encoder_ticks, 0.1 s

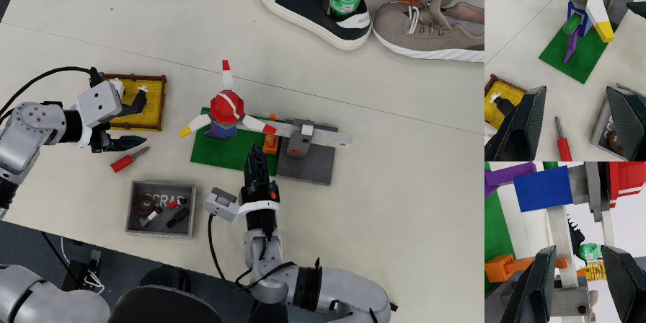R joints -52 -38 77 -34 -1 70 -33, 337 -7 129, 92 37 -7, 14 -14 98, 35. L joints -53 89 -38 1 -63 37 -53, 318 188 172, 44 -63 -64, -80 -59 3, 48. Camera 79 -60 947, 28 8 -96, 27 -96 0
1451,1612,2924,1664,2038,2848,1673,35,1443,3056,1616,2064,1336,2464,1447,48

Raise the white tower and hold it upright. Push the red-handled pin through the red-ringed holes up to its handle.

1447,1675,2977,1784,2002,2861,1637,36,1586,3138,1627,2014,1254,2357,1525,48
